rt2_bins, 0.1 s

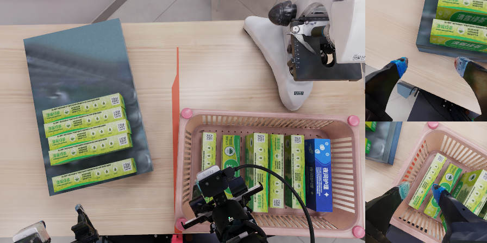R 240 -74 145, 52 22 -83, 42 -91 2, 41. L 169 253 125, 66 28 -70, 38 -93 -1, 80. Camera 292 -18 714, 13 -1 -99, -3 -100 0

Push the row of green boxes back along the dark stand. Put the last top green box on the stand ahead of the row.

0 127 119 128 128 128 115 143 128 128 128 128 128 128 35
